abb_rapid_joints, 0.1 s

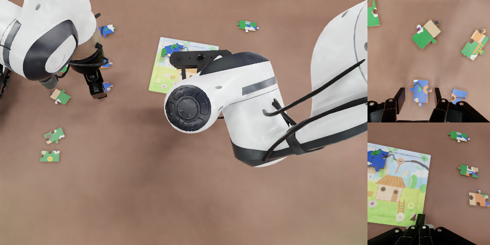R joints 48 29 8 -123 -59 144 107, 361 -86 19, 44 -15 -88, -1 -99 16, 0. L joints -60 22 15 -132 -17 151 -140, 376 174 26, -5 -1 -100, 94 34 -5, 50. Camera -4 -24 866, 33 0 -94, 3 -100 1
T_ROB_R: MoveAbsJ [48.4,28.9,8.0,-123.1,-59.3,144.2,106.5], vmax, fine, tool0;
T_ROB_R: g_MoveTo 0.0;
T_ROB_L: MoveAbsJ [-59.6,22.3,14.7,-132.5,-17.4,151.4,-140.0], vmax, fine, tool0;
T_ROB_L: g_MoveTo 50.3;

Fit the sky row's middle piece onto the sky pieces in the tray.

T_ROB_L: MoveAbsJ [-59.0,23.5,14.1,-132.1,-18.3,152.3,-138.4], vmax, fine, tool0;
T_ROB_L: g_MoveTo 50.4;
